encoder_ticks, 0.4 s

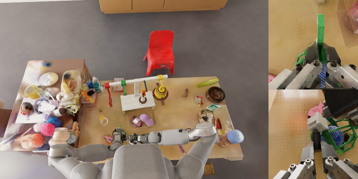R joints -10 49 -82 102 35 -7 2, 271 86 87, 11 75 -65, 99 -5 12, 13. L joints 26 -44 70 -114 -76 -8 -68, 359 121 88, 66 -4 -75, -6 -100 0, 8. Camera 32 10 1451, 46 -1 -89, -4 -100 -1
1939,2611,1115,3212,2450,1970,2074,13,2340,1546,2842,749,1189,1959,1276,8

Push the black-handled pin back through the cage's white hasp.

1936,2628,1120,3206,2457,1960,2077,0,2341,1545,2843,751,1186,1960,1275,0
